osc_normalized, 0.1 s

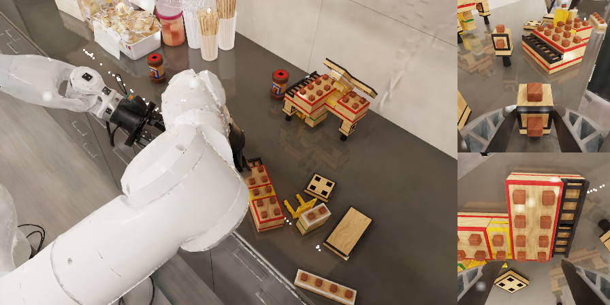R 514 -94 109, 36 -20 -91, 47 88 -1, 58. L 449 114 63, 46 -74 -49, -85 -53 0, 31. Camera 133 -458 807, 42 46 -78, 74 -67 0

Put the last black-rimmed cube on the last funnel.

[0.000, 0.000, 0.000, 0.000, 0.000, 0.000, -0.52, 0.003, 0.004, -0.008, 0.000, 0.000, 0.000, 1.00]
